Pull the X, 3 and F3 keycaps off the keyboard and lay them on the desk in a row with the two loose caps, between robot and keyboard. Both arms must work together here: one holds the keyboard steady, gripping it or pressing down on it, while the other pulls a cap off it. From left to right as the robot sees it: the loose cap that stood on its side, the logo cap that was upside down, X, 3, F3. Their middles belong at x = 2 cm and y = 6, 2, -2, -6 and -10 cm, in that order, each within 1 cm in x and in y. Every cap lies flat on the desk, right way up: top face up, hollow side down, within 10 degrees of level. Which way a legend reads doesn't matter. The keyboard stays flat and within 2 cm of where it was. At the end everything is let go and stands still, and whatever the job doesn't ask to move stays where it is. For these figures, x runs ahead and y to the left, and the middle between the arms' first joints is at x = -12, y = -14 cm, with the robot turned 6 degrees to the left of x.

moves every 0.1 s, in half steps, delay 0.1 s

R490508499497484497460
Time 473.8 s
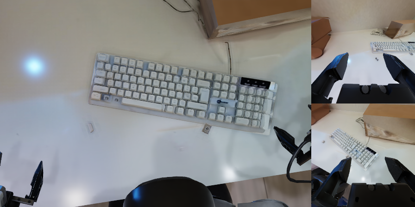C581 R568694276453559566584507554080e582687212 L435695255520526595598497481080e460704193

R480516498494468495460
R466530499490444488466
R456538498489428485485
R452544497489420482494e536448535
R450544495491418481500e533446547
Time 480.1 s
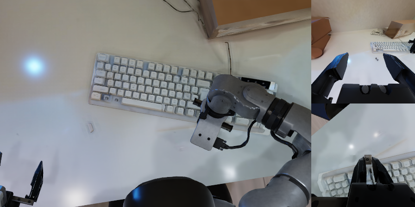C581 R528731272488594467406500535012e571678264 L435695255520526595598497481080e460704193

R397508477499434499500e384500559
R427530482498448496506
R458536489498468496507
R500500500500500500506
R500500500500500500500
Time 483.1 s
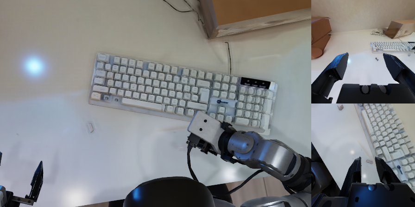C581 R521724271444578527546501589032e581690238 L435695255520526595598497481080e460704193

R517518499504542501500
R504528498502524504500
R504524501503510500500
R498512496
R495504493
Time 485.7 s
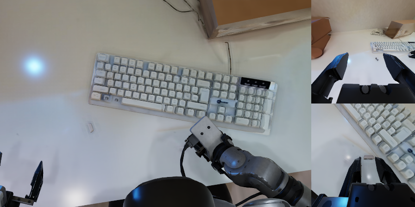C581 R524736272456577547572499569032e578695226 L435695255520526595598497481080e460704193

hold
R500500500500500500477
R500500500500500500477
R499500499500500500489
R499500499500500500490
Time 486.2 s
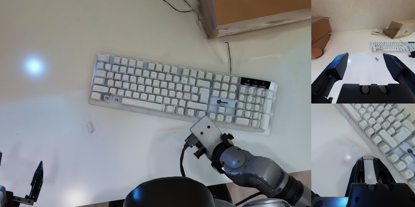C581 R524736272457577547572499569021e578695226 L435695255520526595598497481080e460704193

R500500500500500500490
R500500500500500500490
R497486497500498500490
R494472495500496500490
R470462486500482500490e499498537
R451458477500468500490e493502556
R421474453497446500490
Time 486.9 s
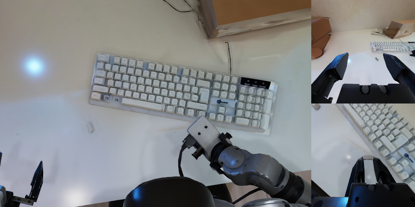C581 R520731271454577545568498574021e577695230 L435695255520526595598497481080e460704193

R404490437496432499490
R406516437496434499490
R421536442496440496490
R452540464498462496490e478496542
R468528479499476499490
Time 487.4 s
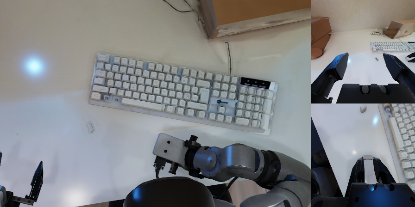C581 R502731261439577519528499596021e570698246 L435695255520526595598497481080e460704193

R485522487497490500490
R490518496
R493512502
R496510504
R496506504
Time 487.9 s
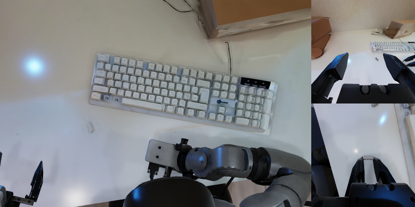C581 R499735258439578513521500598021e569697249 L435695255520526595598497481080e460704193

R499506504
R502506504
R503504503
R504504504
R504504504
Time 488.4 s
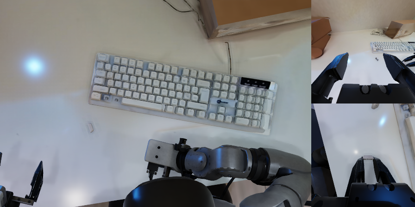C581 R498736258437576513521500598021e569697249 L435695255520526595598497481080e460704193

R503504503
R503504503
R503504503
R503504503
R504504501
R504504501
R504504501
R503504500
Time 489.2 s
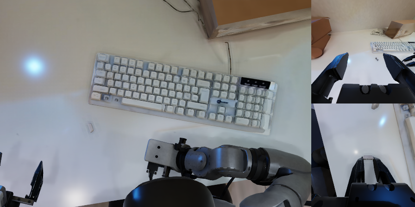C581 R498736258437576513521500598021e569697249 L435695255520526595598497481080e460704193

R503504500
R503502500500500497516 L500500500500500500460
R500498500501500499516 L500500500500500500460
R500496500501500499511 L500500500500500500472
R499494501 L500500500500500500491e499486480
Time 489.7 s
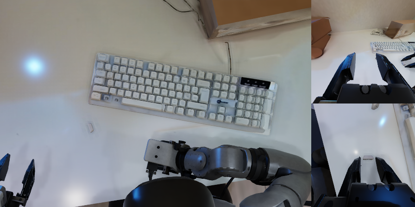C581 R498736258437576514521500598035e569697249 L435695255520526595598497481042e460704193

R500478500 Le497484476
R500460500 L504496501
R522450506500500506500 L524506506501516501500
R537446512502502513500 L543520504496530502500
R576446523504508517500 L574538505492552503500
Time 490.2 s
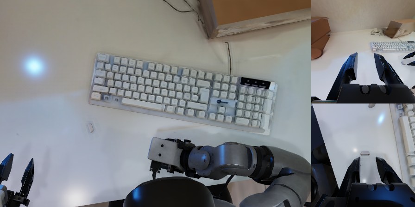C581 R503733260441579515522498597036e571694247 L437696256524526594597497476037e460702191

R593438528504510525500 L594550504490566505500e482476478
R605428542510510528500 L608556506490576508500e472474483
R596420549516506533500 L614556506490578508500
R595418562521506533500 L618554507495578506500
R594416572526506531500 L615558504492578509500
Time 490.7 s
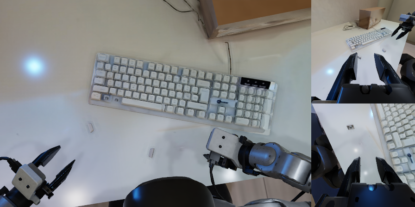C581 R533726262439577518535506594036e591665233 L458706257566533567572498430037e455700191

R570422572528504528500e492434488 L616560503492578509500e451494545
R550428573531502523500e499482477 L616560500492578509500e448494558
R522448553525500514500 L619562497493578507500
R508470527512500508500 L619560500495576506500
R495484512506498505500 L607560495495570509500
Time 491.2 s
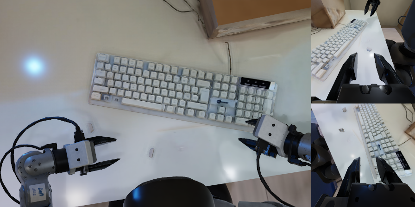C581 R548717270432567528538501592036e591651228 L480716259589541522524500403037e446701204

R495488509504500504500 L597556491493564507500e500506595
R493490507504500504500 L570550488493544505500e497498565
R493488507504500504500 L543546485494528503500
R495490506 L525528487496510499500
R496494504 L513512495
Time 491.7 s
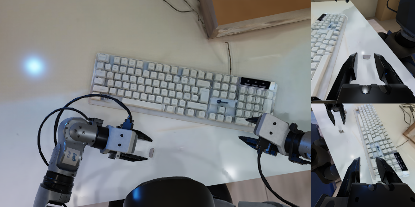C581 R548716271431566529538500593036e591651228 L498728259586548481480498402037e447703223

L507502498
L507498501
L506498503
L506498503
L504498501
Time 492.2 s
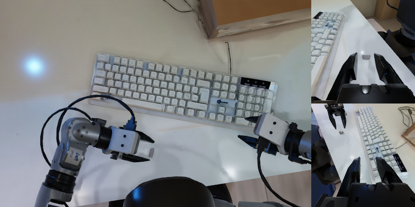C581 R548715272430565529538499593036e591651228 L498729259585549480479498402037e447703223

L503496500
L503496500
hold
hold
hold
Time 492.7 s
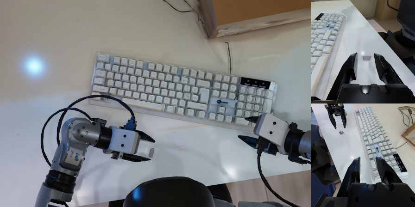C581 R548715272430565529538499593036e591651228 L499729259586547481479498402037e447703223

L503514494
L505528491499504499500
L502532491
L498530496e489490509
L499524499e484486512
L500520497
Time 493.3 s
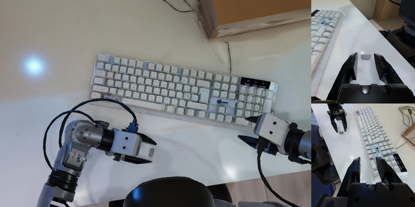C581 R548715272430565529538499593036e591651228 L499734258586547480478498403037e448704223

L501512499
L499506501
hold
hold
hold
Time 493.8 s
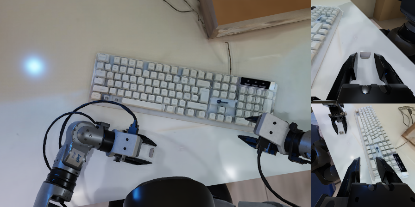C581 R548715272430565529538499593036e591651228 L500736257586547479478497403037e446703224

hold
hold
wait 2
L500500500501500501473
L500500500501500501473
L499500499500500500486
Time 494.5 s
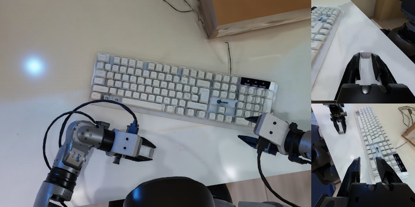C581 R548715272430565529538499593036e591651228 L500735258586547479478498403022e446703224

L499502499500500500490
L499502499500500500490
L497502500500500500490
hold
hold
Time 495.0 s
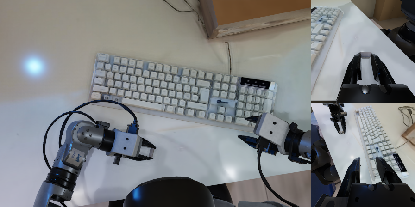C581 R548715272430565529538499593036e591651228 L500735258586547480478498403020e446703224

hold
hold
L497486500502500504490
L494470500502500507490
L479460500507504525490
L466458499511508542490
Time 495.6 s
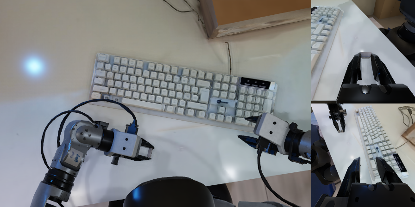C581 R548715272430565529538499593036e591651228 L498733258584551480477498403020e444700225

L450462498517512561490e446434527
L442468499523514573490e451424536
L437484492524514578490
L439494490525512577490
L433506490526512578490
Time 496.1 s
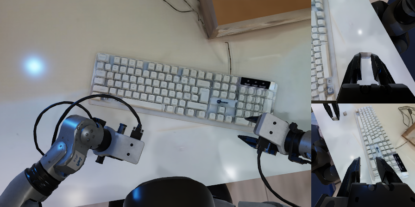C581 R548715272430565529538499593036e591651228 L488726258553583483468500405020e435688230

L429512495531512579490
L428526496533510576490e508464553
L428536496535510575490e522468568
L440538492527508560490
L453536490522506544490
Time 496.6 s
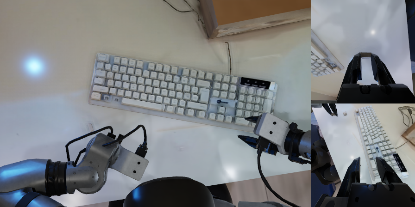C581 R548715272430565529538499593036e591651228 L472729258491599505456500410020e436679243

L467524489513502525490
L478512494505498513490
L489504498
L499500504
Le508492512
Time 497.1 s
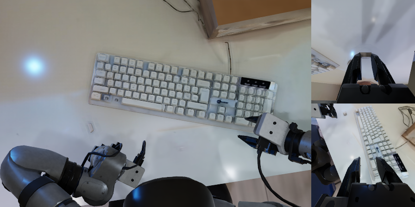C581 R548715272430565529538499593036e591651228 L467733256476596511454499411020e441678251

Le508492512
L499506499
L500514497
L500518503
L500518506
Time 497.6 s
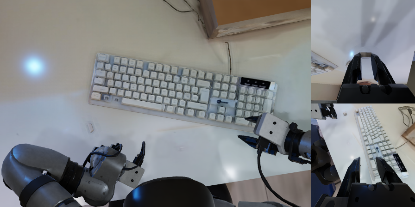C581 R548715272430565529538499593036e591651228 L467735255475596510455498411020e442678251

L502514507
L503510506
L503504506
L502504504
L503504503
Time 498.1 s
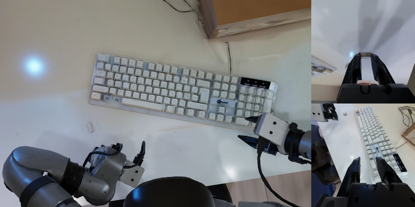C581 R548715272430565529538499593036e591651228 L467736256475596510455498411020e442679250

L503504503
L503504503
L503504503
L503504503
L503504503
L503504503
L503504503
L502504504
L502504504
L503504503
L503504503
L501504501
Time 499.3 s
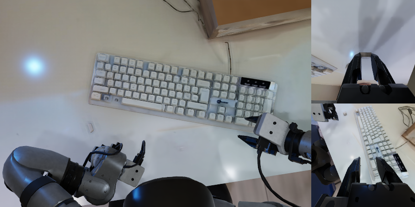C581 R548715272430565529538499593036e591651228 L467736256475596511455499410020e442679250

L500502500500502500517
L501498499500502500517
L501496499503502500512
L501496499
L502478504501500499500
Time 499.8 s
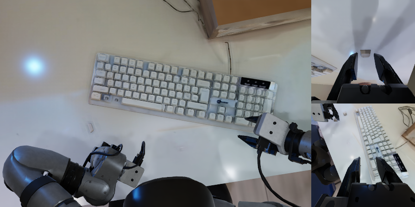C581 R548715272430565529538499593036e591651228 L467736256475596511455499411036e442679251

L502458510501496499500
L497456521501478499500
L491466527501460499500
L484478542500442500500
L480482552500430500500
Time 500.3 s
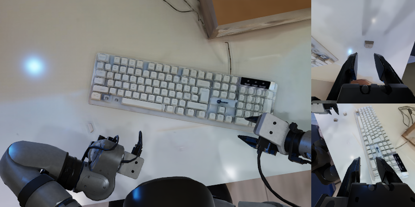C581 R548715272430565529538499593036e591651228 L466730259474596508468500405036e442675252

L479488556501426499500
L479492559504424498500
L481494556504432498500
L485494549503438500500
L492502536504456501500
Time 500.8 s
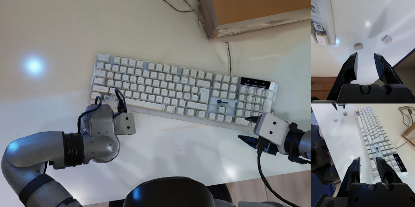C581 R548715272430565529538499593036e591651228 L461729269473596492520497402036e443674254

L496508526504472501500
L499504518507484501500
L501498514507492501500
L502494513507496501500
L503494511507498501500
